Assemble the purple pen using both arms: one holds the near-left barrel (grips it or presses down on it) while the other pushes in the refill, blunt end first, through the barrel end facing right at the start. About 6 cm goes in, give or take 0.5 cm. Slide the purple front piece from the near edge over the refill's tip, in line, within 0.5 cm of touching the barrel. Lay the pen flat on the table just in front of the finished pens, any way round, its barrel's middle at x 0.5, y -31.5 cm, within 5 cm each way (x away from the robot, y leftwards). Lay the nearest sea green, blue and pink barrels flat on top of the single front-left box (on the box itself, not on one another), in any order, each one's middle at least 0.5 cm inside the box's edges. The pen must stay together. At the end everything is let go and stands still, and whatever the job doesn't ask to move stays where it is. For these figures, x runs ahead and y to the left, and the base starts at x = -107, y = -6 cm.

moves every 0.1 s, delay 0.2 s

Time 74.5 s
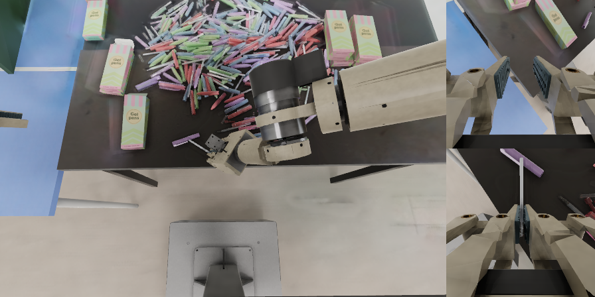C574 R491638286465591523554500584004e573535280 L377619303550583524576471441030e319543224 E500574

hold
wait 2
R502500500e502499501
R505501501500498500496e505500502
R510502501499495499496e511501504
R516503501499493498496e516502506
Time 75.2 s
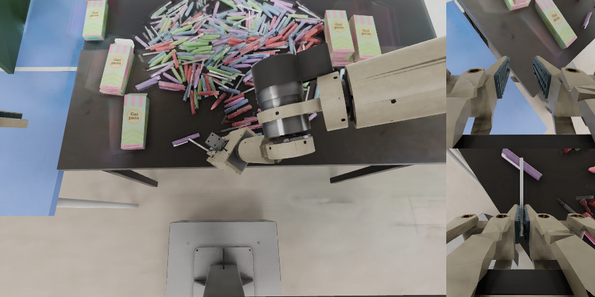C574 R492637286465591522553500585004e575534281 L377619303550583524576471441030e319543224 E500574

R519503502499492498496e519503507
R521503501499491498496e523504508
R523502501499490498496e526504507
R524502500498489499496e528503507
R524501500499489500496e530503506
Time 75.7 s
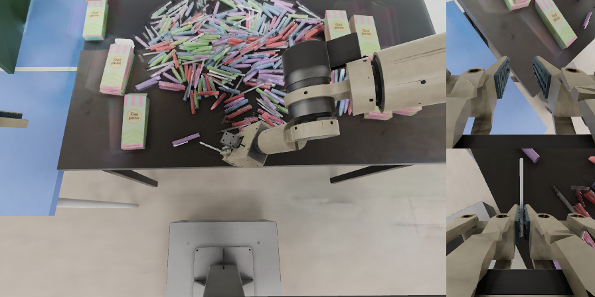C574 R502639287465593514537499593004e586535284 L377619303550583524576471441030e319543224 E500574

R525499500499488500496e531503504
R523497499499488501496e531502503
R522497500500489502496e531502502
R520497500501490502496e528502500
R518496500501491502496e526502499
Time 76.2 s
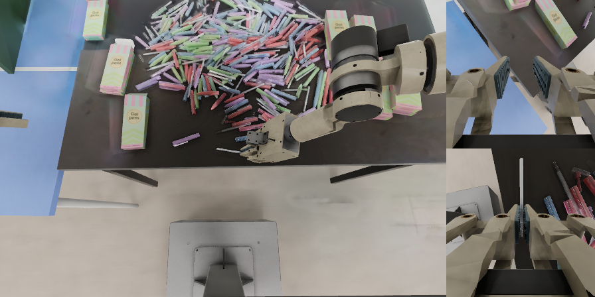C574 R515638286462592505514501599004e602536286 L377619303550584524576471441030e319543224 E500574

R515496500500492502496e522501499
R512496500500494502496e518501498
R509497500501496501496e513501499
R505498499e507500499
Re503500500
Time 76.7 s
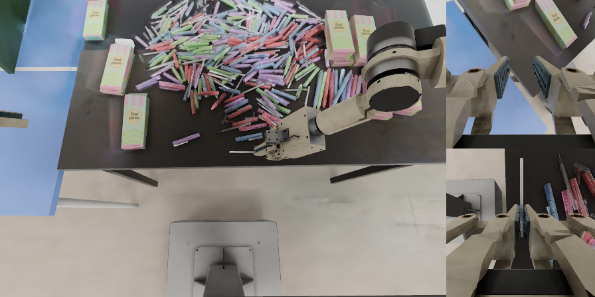C574 R523636286458591500501500600004e613537286 L377619303550584524576471441030e319543224 E500574

hold
hold
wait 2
L498501500500500501500e500499501
L493503499499501504500e501496502
L486505499499502508500e502491505
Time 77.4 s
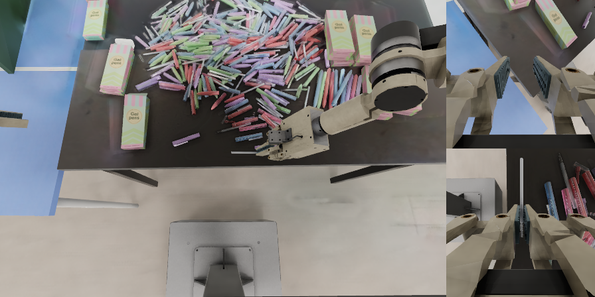C574 R523636286458591500500500600004e614537285 L377619303549584524576472441030e319542225 E500574

L480509499499504513500e503489508
L477507500499505515500e505488512
L475509501498506518500e507487516
L478507505499508519500e510487521
L484507507499511520500e512490526
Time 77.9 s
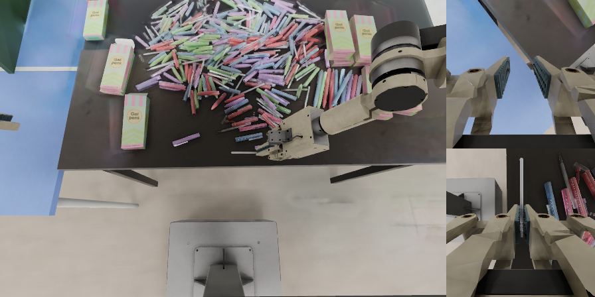C574 R523636286458591500500500600004e614537285 L367622303531593520576488437030e321538229 E500574

L492505512500513520500e516494531
L504507516500515519500e519499536
L518508518501517517500e523506539
L533511519502518514500e525515539
L549514518503518510500e528524540
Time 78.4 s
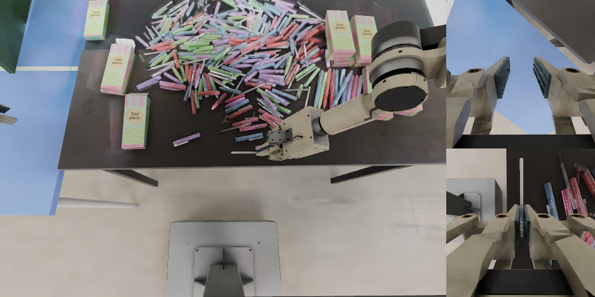C574 R523636286458591500501500600004e615537285 L364625311496598517555517418030e331537247 E500574

L563517513504518505500e529532536
L576520506504518501500e532540532
L586520498503515496500e535547527
L590518490503512491500e536553520
L590515482502510488500e535556511
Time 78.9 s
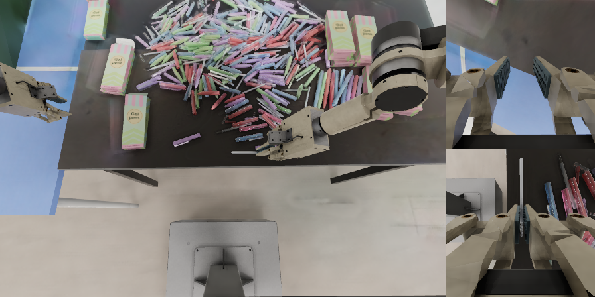C574 R523636286458591500501500600004e615537285 L400633317496596527525528407030e347554264 E500574

L584510477500506485500e536556503
L577506474498502483500e535556495
L567503473496498483500e534553489
L557500474495496484500e533548484
L548498476494494485500e531543480
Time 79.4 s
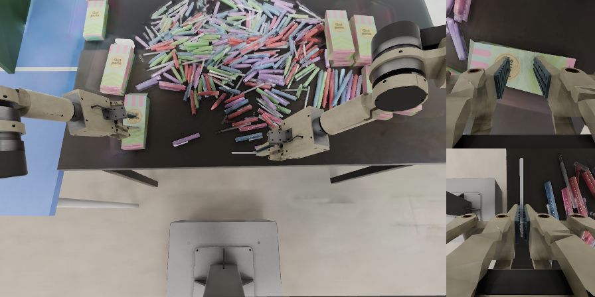C574 R523636286458591500501500600004e615537285 L443637306525593528525521406030e365582266 E500574

L537498480494493486500e526536479
L527499483494493488500e521530479
L519500486494494491500e518522482
L513500490495495494500e514515487
L507501495497497497500e508508493
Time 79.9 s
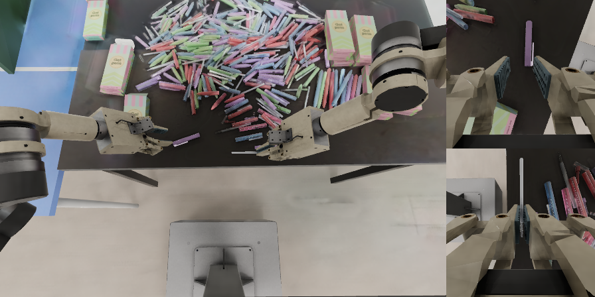C574 R523636286458591500501500600004e615537285 L462636296544587522540504408030e379601257 E500574

L503500498e503503497
hold
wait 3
L505502502500501500491
L510504505500502500491
L511504506500503500494
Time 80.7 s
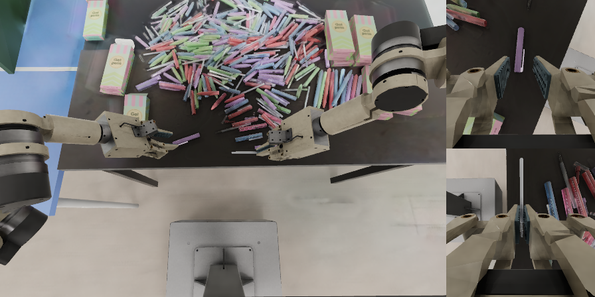C574 R523636286458591500501500600004e614537285 L464637295546586521542500409028e382604254 E500574

L511504506
L508503504500502500500
L508503504
L511505505500502500500
L511505505500503500500
